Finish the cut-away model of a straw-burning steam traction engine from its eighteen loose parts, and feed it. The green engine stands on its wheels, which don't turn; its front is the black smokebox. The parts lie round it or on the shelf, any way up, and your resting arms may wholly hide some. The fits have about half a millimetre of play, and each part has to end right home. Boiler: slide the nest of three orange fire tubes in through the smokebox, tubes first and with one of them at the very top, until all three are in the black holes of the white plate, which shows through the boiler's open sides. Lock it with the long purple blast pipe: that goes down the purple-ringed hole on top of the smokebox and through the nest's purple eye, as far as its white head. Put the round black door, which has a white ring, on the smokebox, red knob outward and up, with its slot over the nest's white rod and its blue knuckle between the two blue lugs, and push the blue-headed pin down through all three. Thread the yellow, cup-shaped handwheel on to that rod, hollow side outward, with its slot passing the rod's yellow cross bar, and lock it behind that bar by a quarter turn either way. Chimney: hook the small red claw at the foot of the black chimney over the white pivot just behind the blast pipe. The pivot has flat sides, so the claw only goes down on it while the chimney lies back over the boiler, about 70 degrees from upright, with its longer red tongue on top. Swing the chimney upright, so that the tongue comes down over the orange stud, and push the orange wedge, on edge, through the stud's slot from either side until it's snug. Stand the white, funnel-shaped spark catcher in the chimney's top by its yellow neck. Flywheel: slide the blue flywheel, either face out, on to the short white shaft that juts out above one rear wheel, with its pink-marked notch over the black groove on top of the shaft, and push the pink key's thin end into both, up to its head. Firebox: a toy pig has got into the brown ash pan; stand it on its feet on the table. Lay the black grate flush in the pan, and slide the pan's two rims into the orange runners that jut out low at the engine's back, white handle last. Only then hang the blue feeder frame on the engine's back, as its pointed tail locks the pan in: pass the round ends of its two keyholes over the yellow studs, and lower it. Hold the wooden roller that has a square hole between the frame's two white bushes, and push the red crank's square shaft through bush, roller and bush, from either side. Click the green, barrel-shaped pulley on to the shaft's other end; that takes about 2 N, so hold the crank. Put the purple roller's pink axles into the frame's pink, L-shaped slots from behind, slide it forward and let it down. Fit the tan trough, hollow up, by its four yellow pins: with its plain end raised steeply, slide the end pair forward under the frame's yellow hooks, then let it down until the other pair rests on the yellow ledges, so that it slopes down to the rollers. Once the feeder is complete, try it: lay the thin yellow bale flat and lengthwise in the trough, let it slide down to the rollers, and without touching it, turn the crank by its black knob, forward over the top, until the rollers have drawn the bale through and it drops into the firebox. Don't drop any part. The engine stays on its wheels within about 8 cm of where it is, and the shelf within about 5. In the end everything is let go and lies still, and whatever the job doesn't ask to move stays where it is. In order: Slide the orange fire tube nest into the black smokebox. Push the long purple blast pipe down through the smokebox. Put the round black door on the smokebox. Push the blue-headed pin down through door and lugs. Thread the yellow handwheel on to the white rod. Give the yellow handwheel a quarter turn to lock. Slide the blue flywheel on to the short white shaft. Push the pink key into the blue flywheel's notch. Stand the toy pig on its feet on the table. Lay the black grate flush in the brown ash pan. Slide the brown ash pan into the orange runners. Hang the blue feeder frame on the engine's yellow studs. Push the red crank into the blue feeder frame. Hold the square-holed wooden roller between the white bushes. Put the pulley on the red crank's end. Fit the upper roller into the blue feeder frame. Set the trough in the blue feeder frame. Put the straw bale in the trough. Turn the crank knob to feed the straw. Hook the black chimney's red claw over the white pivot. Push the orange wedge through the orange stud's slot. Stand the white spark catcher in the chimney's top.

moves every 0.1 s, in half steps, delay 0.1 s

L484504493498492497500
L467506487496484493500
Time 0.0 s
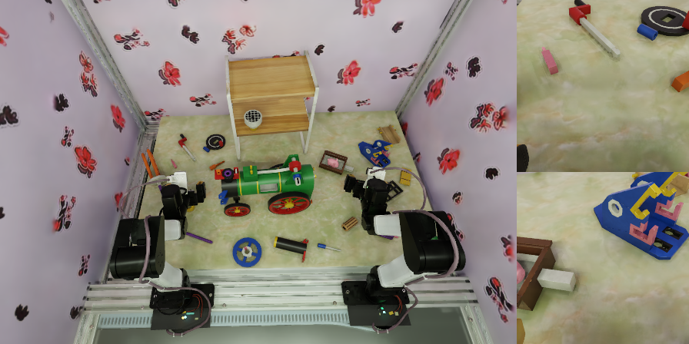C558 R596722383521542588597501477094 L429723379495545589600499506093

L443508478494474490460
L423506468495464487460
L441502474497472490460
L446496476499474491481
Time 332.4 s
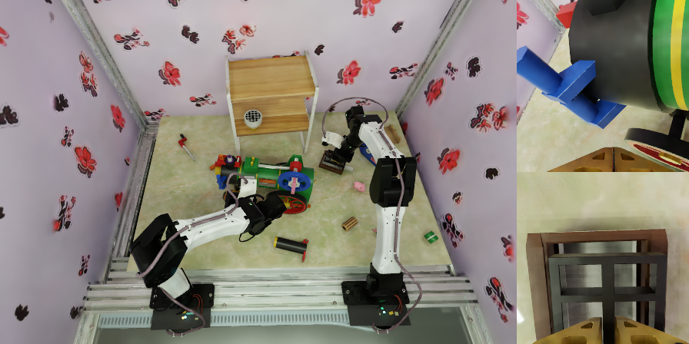C558 R572727410477596514541497591006 L473701358453542578584549524000

R496500493
R500502493
R501502497
R502500499
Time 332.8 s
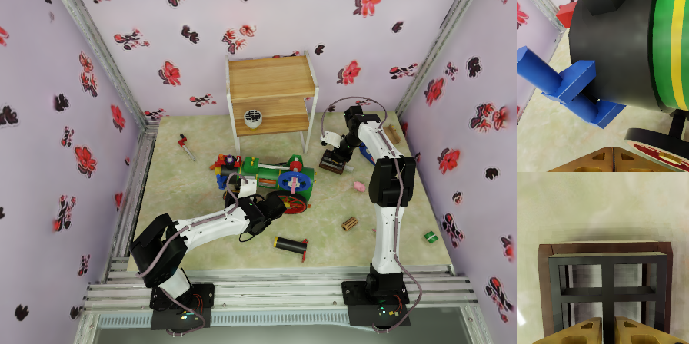C558 R571728409476596512541499591006 L473701358453542578584549524000

hold
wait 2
R504498502504500500495
R506498503507502500495
R506498503510502501495
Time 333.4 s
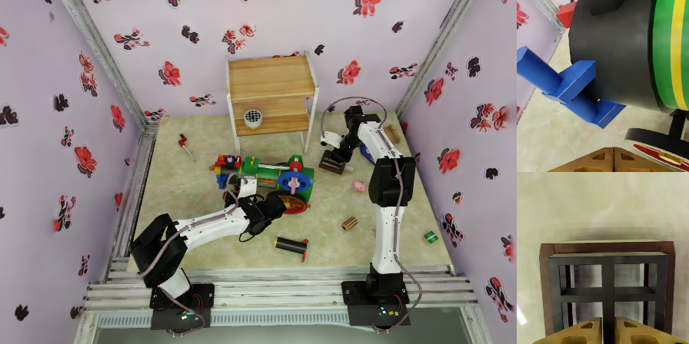C558 R571728409476596512541499591006 L473701358453542578584549524000

R504496502512502500495
R502484508517500502495
R502480511520500502495
R502480511520502502495
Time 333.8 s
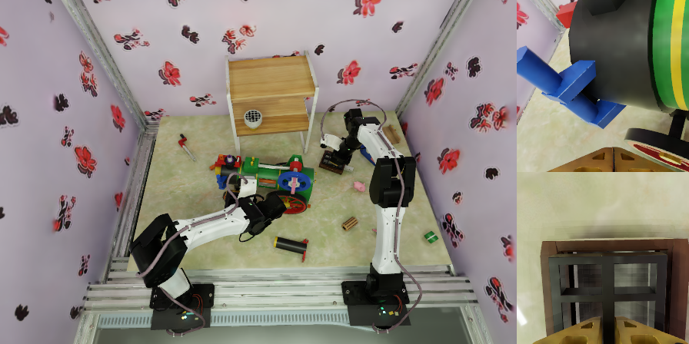C558 R571730408475596513541498591006 L473701358453542578584549524000

R502482511520502502495
R502482511517502502495
R502484511514502504495
R502484511511502503495
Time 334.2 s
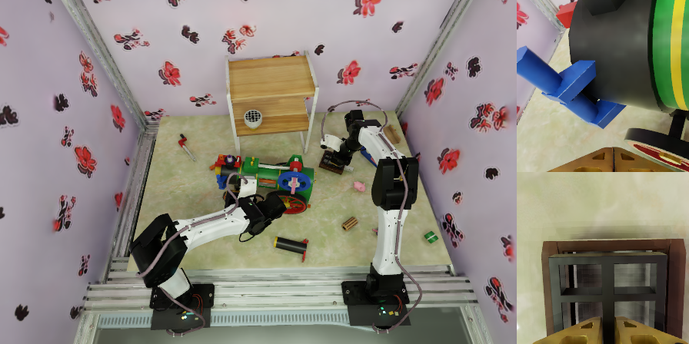C558 R571729408475595516541495591006 L473701358453542578584549524000

R502484511511502503495
R502484511510502501495
R502486511508502502495
R503488510507502500495
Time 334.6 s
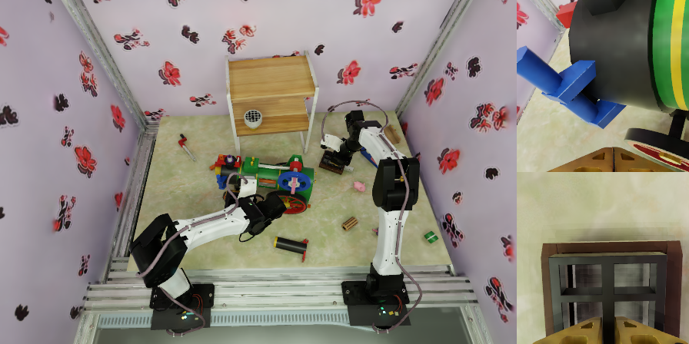C558 R571729409474595520541492591006 L473701358453542578584549524000

R505486504
R504488500
R503488498
R503492498
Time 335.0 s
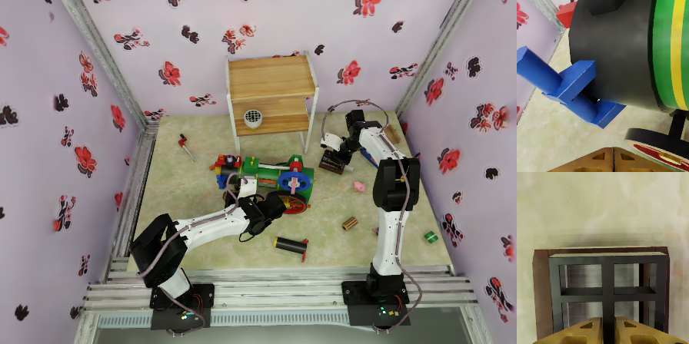C558 R571728409474594522541490591006 L473701358453542578584549524000

R502498496
R504502495
R502502496
R502504496
R502502496
R502502496
hold
R502502499
R501504497498500501495
R501506497
R501506497
R499508498
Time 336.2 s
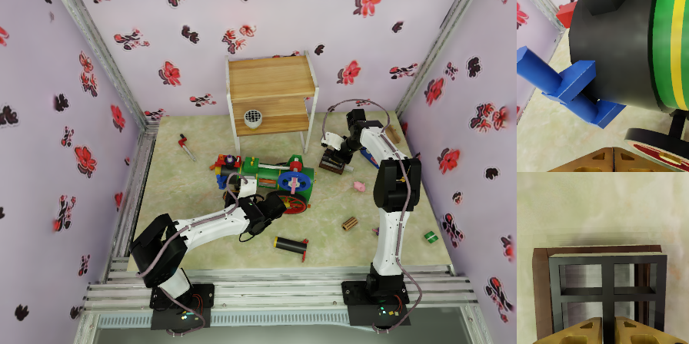C558 R571727410474594523541490590006 L473701358453542578584549524000

R499508498
R499510498
R499512498
R499512498
R499514498
R498516497
R498518497
R498518497
R497516499
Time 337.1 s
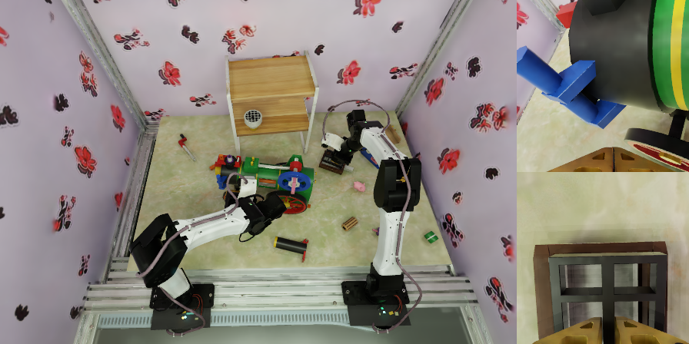C558 R572728409474594522542491590006 L473701358453542578584549524000

R497516499
R497514499
R500512500
R498510501
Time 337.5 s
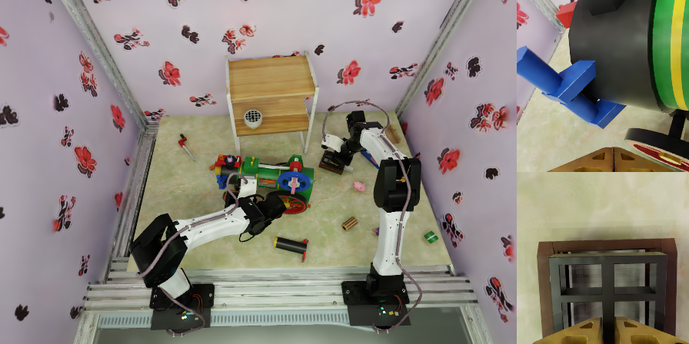C558 R572729408474594520542492591006 L473701358453542578584549524000

R499508503
R500508500
R502508499
R501508497
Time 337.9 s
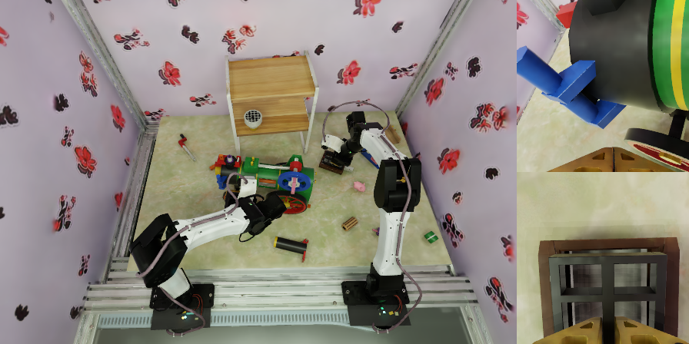C558 R572729408474594521542491591006 L473701358453542578584549524000

R498510497497498499495
R496512498495498499495
R496514498492498498495
R496514500489498497495
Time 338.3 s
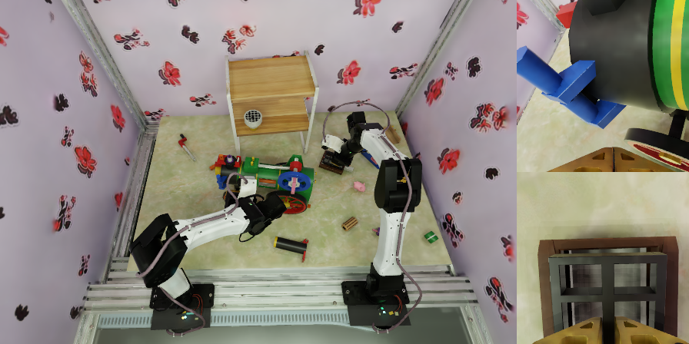C558 R572729408474594521542491590006 L473701358453542578584549524000

R497516502487498498495
R495524503486498496495
R496542498482498497495
R496550493479498496495
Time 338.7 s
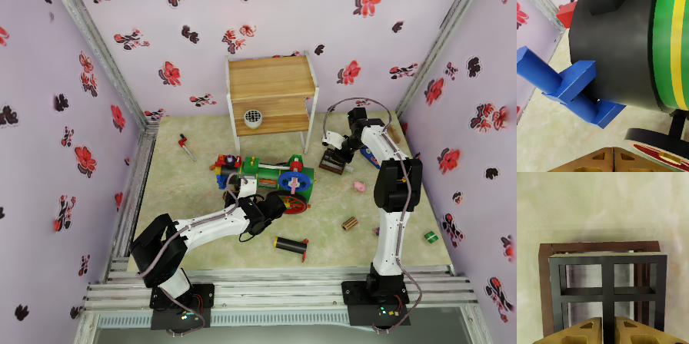C558 R572726409474595520542492591006 L473701358453542578584549524000

R495550496482498497495
R495544499486498496495
R495542499489498497495
R496542500491498496495
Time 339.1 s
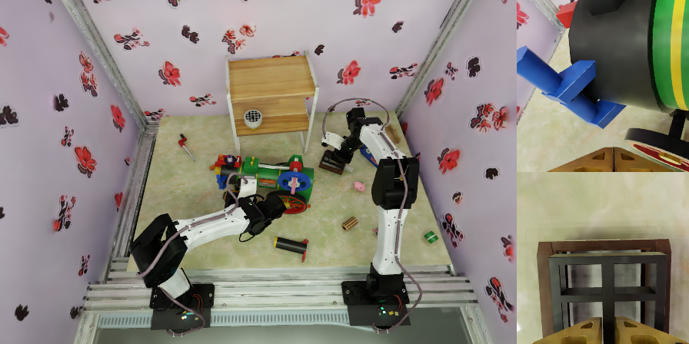C558 R572728409474595516542496591006 L473701358453542578584549524000

R494544501491498496495
R494546501491498496495
R494544501492498498495
R494540501494498497495
